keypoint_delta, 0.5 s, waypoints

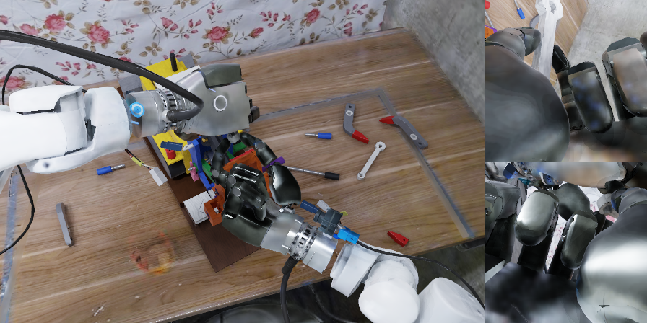R -10 472 359, -26 -38 89, 94 -30 15, 14, tips 54 -142 239, 54 -167 239, 48 -134 149, 70 -130 139, 78 -143 115. L -20 498 427, 11 76 64, 88 -37 29, 10, tips -21 146 234, -23 164 234, -7 147 143, 14 148 139, 24 161 123. Camera 893, 0 83 56, 100 0 0

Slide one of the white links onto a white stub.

R500498500479507497521493503t497510505i498491503r500500500 L499498500493504497511496503m500500500
